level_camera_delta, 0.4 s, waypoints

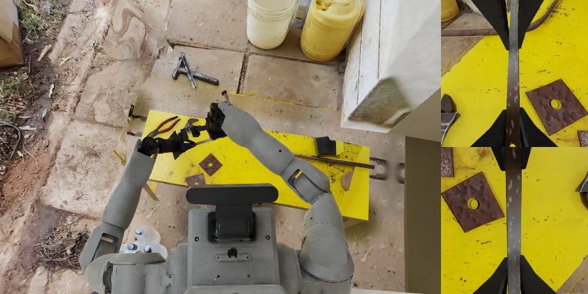R -39 1267 562, -15 98 -10, -31 5 95, 12. L -128 1275 532, 80 54 27, 32 0 -95, 12. Camera 1383, -1 93 38, 100 1 0

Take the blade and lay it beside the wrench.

R501500499500500500512 L501500499501500500488
